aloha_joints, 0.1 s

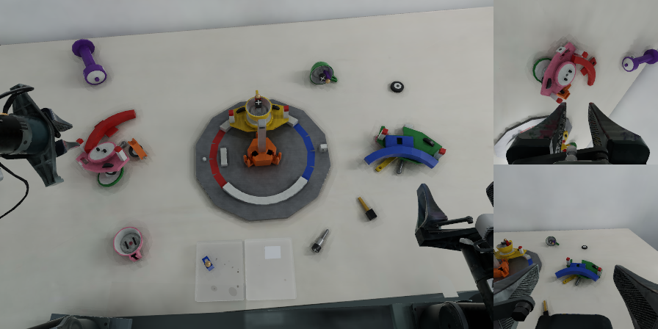R joints -4 1 0 7 19 -7, 181 -305 187, 97 -1 -22, -2 -100 -3, 100. L joints 21 87 -52 -27 40 -73, 333 328 159, 46 -16 -87, 86 30 40, 31. Camera 2 0 695, 43 2 -90, -4 -100 -4
[0.359, 1.515, -0.900, -0.471, 0.695, -1.281, 0.31, -0.065, 0.012, -0.001, 0.129, 0.329, -0.117, 1.00]

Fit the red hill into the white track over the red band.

[0.401, 1.643, -0.986, -0.563, 0.739, -1.365, 0.31, -0.065, 0.012, -0.001, 0.129, 0.329, -0.117, 1.00]
